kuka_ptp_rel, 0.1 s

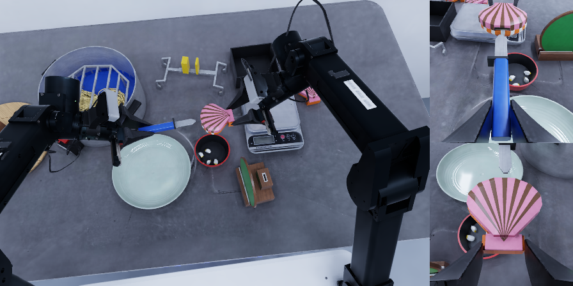R joints 11 124 108 -70 -50 -83, 400 -89 136, -10 76 -65, 99 12 0, 38. L joints -9 102 79 -42 55 63, 378 112 147, 11 -83 -54, -99 -13 0, 15. Camera 60 -22 763, 40 -2 -92, -10 -100 -2

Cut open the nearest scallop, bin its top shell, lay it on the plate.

R: PTP_REL {A1 0.03, A2 0.04, A3 0.07, A4 0.00, A5 0.01, A6 -0.10}
R: GRIP(0.0)
L: PTP_REL {A1 -0.36, A2 0.02, A3 0.04, A4 0.38, A5 -0.15, A6 -0.55}
L: GRIP(0.0)
